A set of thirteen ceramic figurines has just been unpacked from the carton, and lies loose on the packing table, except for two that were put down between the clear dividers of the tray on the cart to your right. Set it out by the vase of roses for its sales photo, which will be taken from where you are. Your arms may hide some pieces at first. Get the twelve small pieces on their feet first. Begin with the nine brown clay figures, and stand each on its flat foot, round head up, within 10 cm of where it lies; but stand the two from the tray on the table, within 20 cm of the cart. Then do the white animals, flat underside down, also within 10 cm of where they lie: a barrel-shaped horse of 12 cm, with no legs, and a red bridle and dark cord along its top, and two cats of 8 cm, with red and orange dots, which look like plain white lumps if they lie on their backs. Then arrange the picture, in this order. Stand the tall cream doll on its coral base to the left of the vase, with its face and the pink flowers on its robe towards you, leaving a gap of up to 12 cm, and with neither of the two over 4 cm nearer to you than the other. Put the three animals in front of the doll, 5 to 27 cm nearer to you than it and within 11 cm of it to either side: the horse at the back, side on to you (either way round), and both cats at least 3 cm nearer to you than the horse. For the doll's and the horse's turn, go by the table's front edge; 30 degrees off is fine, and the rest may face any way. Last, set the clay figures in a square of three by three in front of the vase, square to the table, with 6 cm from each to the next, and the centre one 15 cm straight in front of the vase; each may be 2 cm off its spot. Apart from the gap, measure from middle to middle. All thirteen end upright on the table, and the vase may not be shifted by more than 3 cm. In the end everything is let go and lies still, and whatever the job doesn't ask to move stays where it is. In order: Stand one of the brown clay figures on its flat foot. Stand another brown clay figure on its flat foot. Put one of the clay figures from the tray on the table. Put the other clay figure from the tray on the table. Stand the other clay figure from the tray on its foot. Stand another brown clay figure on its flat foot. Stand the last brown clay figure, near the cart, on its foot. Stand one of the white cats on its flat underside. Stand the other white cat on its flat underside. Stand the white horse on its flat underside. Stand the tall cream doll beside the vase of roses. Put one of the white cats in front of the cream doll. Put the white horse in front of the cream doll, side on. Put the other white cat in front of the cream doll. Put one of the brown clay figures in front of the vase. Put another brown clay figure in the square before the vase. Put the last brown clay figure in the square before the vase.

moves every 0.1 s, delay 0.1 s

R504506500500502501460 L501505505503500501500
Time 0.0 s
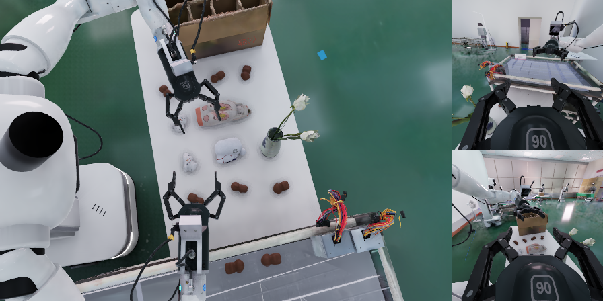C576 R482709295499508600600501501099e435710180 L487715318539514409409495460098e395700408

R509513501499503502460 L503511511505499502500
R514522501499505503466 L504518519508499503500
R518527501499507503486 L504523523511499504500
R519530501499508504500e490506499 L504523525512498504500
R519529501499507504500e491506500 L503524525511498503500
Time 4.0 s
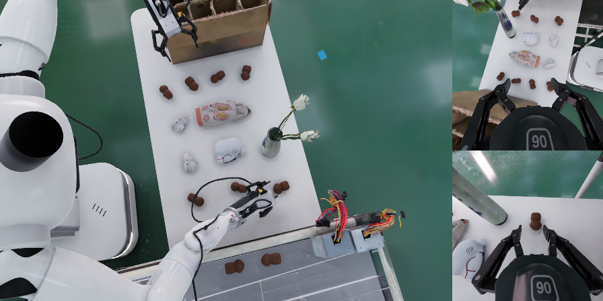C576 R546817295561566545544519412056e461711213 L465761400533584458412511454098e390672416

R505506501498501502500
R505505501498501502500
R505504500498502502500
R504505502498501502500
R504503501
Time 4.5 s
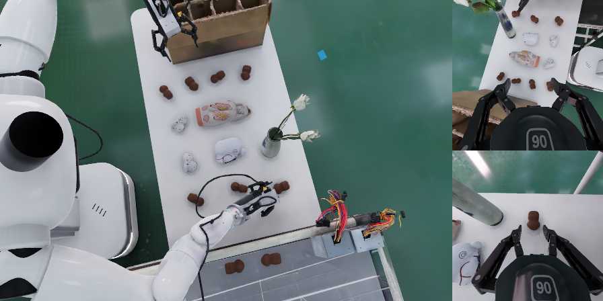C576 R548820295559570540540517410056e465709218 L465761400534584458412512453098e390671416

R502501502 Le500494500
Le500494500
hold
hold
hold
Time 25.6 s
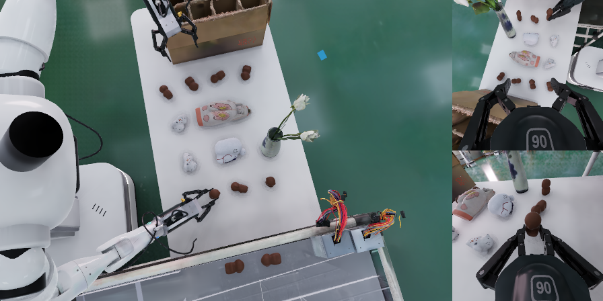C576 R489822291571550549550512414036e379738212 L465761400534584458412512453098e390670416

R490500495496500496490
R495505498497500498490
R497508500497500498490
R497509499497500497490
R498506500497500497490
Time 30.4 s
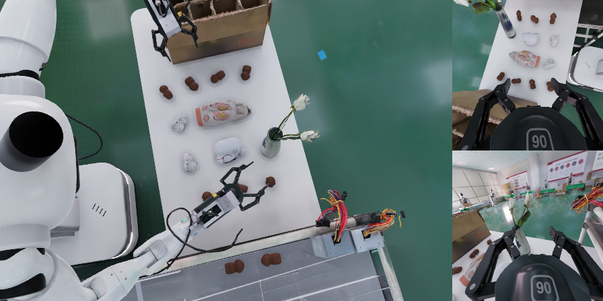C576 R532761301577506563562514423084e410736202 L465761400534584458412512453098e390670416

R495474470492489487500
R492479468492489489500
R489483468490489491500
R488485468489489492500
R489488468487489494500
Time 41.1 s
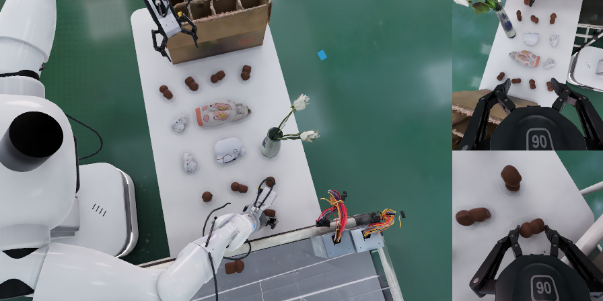C576 R540825273534592517583479448065e471699223 L465761400534584458412512453098e390670416

R500508502501501500490
R500505503
R499506502
R500507502
R499507502
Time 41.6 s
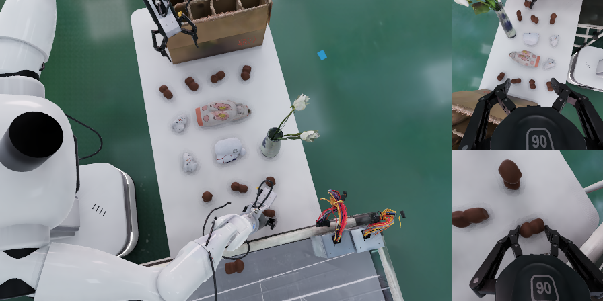C576 R540828273535592517582479447065e471701224 L465761400534584458412512453098e390670416

R499504503
R499502502
hold
hold
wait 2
R500500501500500500518
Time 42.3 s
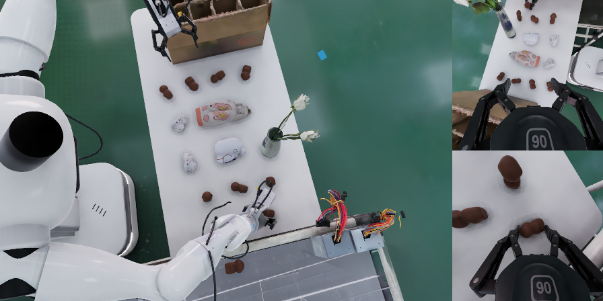C576 R540829273534592518582479447065e470702225 L465761400534584458412512453098e390670416

R500500501500500500518
R500500501500500500516
R501500500500501500505
hold
hold
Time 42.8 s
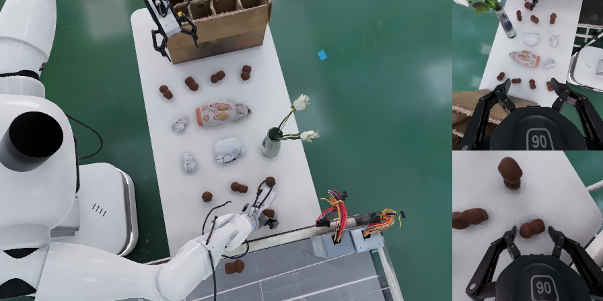C576 R540829274535592518582479447082e471701224 L465761400534584458412512453098e390670416

hold
R495488497
R491476495
R490465492496493500500
R488461491493489501500
R487453495493486501500
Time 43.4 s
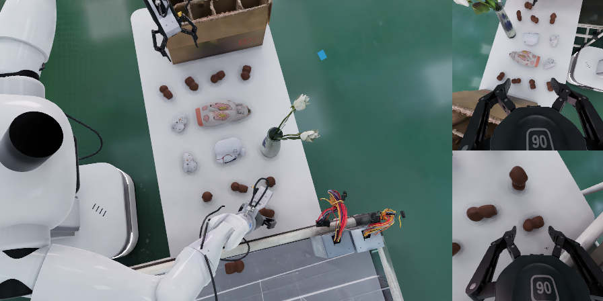C576 R535817273532593516586478454082e472692218 L465761400534584458412512453098e390670416

R485449495494484502500
R486446489495485503500
R486446486497487503500
R486446482498488503500e494471474
R485448477499488503500e491475474
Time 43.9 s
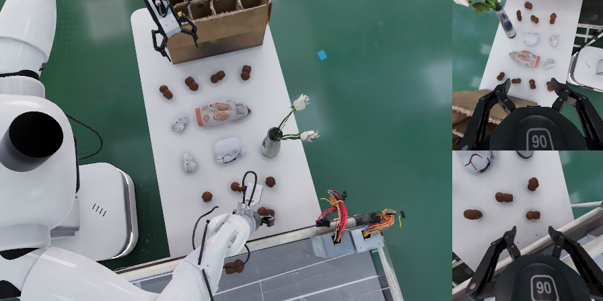C576 R527790268523596517596479483082e473674210 L465761400534584458412512453098e390670416

R485453469499488503500
R485456464499489503500
R488467465499492503500
R491477468500494503500
R490486468500495503500
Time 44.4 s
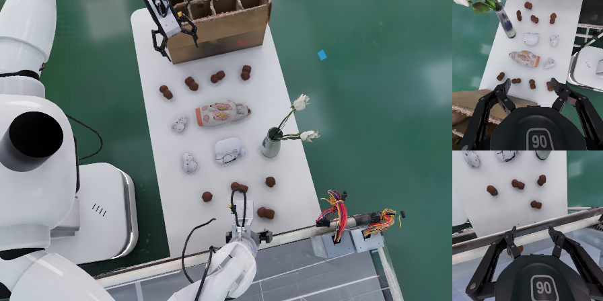C576 R520772252515597519599484504082e468665198 L465761400534584458412512453098e390670416

R491490467499495503500
R491496466499495504500
R491500467499495504500
R488507468499495504500
R487512472499495504500
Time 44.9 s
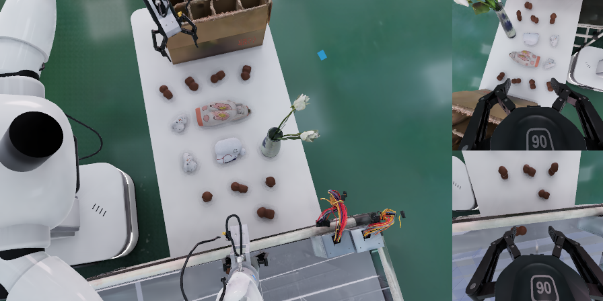C576 R516770236507598518598490516082e465664193 L465761400534584458412512453098e390670416

R491510483500497503500
R492512489500498503500
R491515490500498504500e502500503
R491515490499499504500e502500503
R496510495500499502500
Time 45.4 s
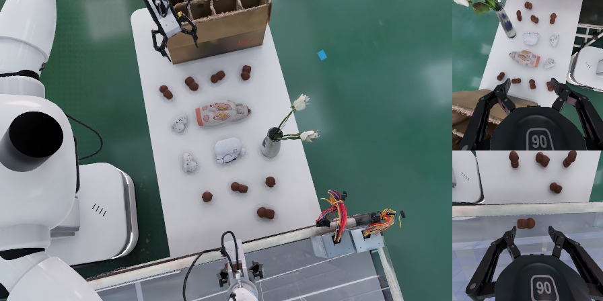C576 R512777228501599517598496520082e465666193 L465761400534584458412512453098e390670416

R496509497
R496508497500499502500
R496507497
R496507499
R496507498500499502500
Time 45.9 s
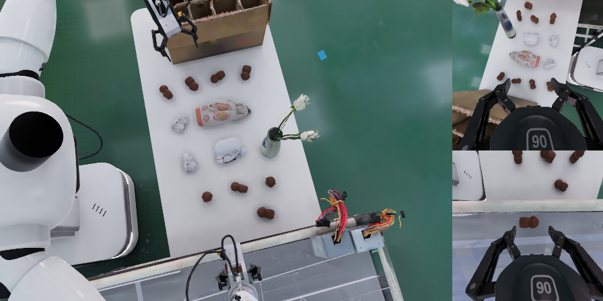C576 R510781227498599517597498522082e466667194 L465761400534584458412512453098e390670416

R496507497e503497505
R496505499e502496504
hold
hold
hold
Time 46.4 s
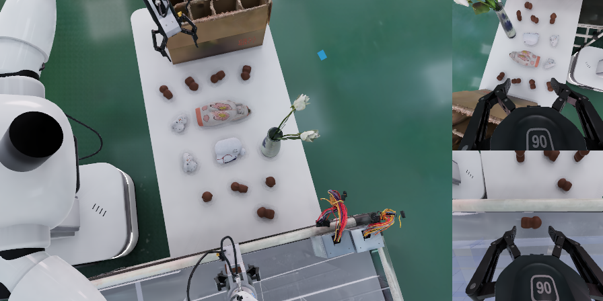C576 R509782226497599517597499523082e466667195 L465761400534584458412512453098e390670416

hold
R500507501500499500500
R500514501500498500500
R498518502
R499516503
R499513503
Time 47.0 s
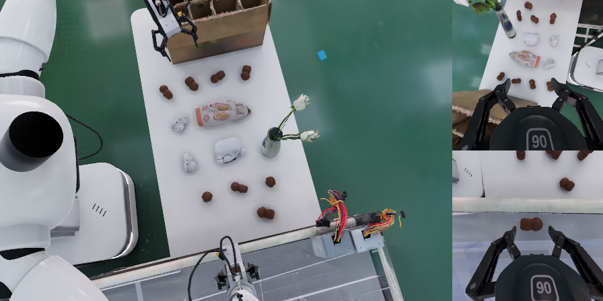C576 R509788227497598517597499525082e467670195 L465761400534584458412512453098e390670416

R499511502
R500509501
R499508501
R500508501
R500508501
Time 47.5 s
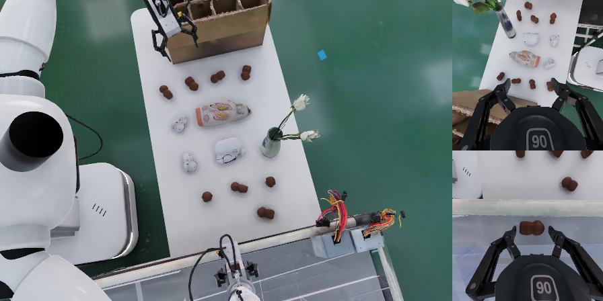C576 R509792227496598517597499525082e467672196 L465761400534584458412512453098e390670416

R500508500
R500505500
hold
hold
hold
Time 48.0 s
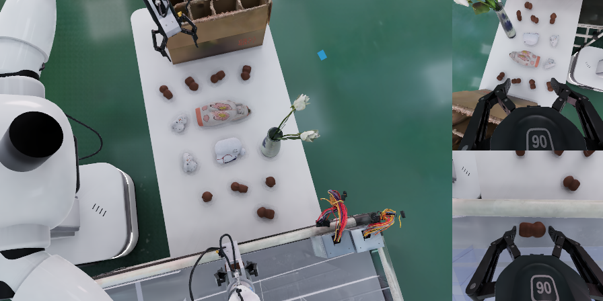C576 R509794228496598517597499525082e467673196 L465761400534584458412512453098e390670416

R500500500500499500460
R500500500500499500460
R500500500500500500460
R499500500500500501460
R499500500500500500460
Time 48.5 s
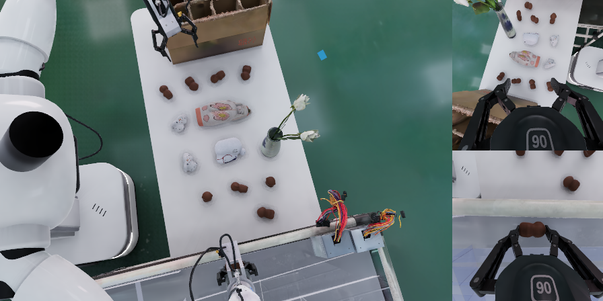C576 R509794227496599517597499525064e467673196 L465761400534584458412512453098e390670416

R500500500500500500460
R500495499
R500490499
R500481501
R500477500
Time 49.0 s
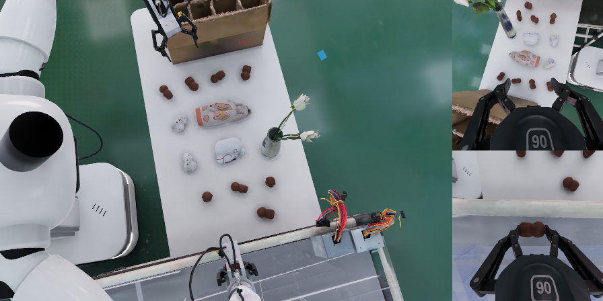C576 R508791228496599517597500525064e467672196 L465761400534584458412512453098e390670416

R501485500
R501495500
hold
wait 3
R499487497500497498490
R499474494500493495490
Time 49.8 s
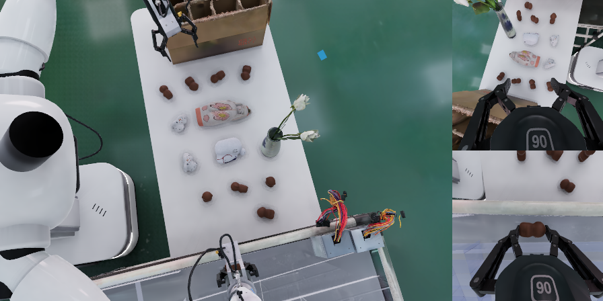C576 R508785228496599517596499527064e465667194 L465761400534584458412512453098e390670416

R495462499501488493490
R490456506502485492490
R487465517502486494490
R487479522501488497490
R484490527501488499490
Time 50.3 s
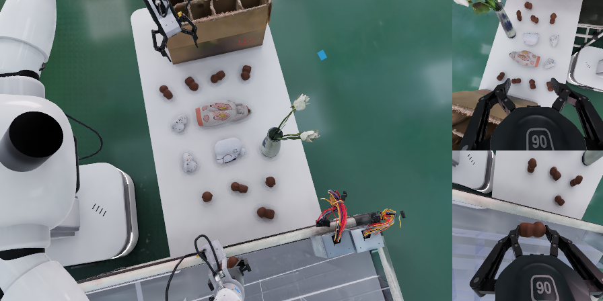C576 R503769233502598519587489549064e460660187 L465761400534584458412512453098e390670416

R483494530501488500490
R482500530500488502490
R482503531500488502490e512493516
R480510529500488503490e512497517
R481515526500488503490
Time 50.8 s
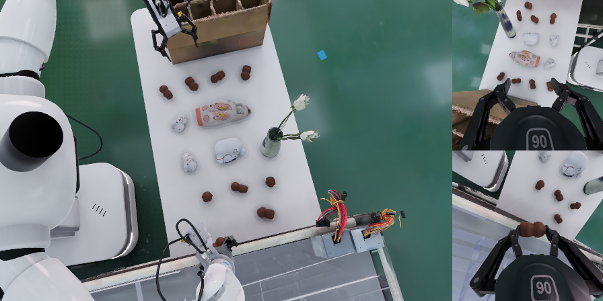C576 R494770247495598519575491565064e464658192 L465761400534584458412512453098e390670416

R481521522499489502490
R481524520499489502490
R483527517499489502490
R483528515498489502490
R483529513498490502490
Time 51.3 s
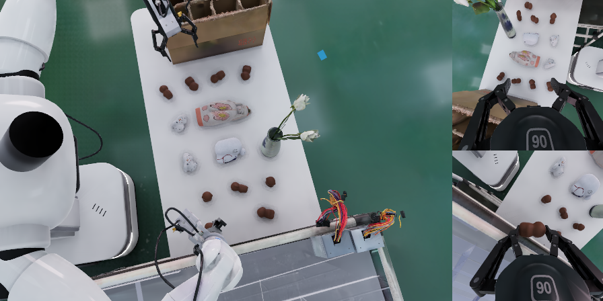C576 R485782256488598515562495578064e469663200 L465761400534584458412512453098e390670416

R484530513499490502490
R484531511499490502490
R485531510499490501490
R486532510500490500490
R486532509500490500490
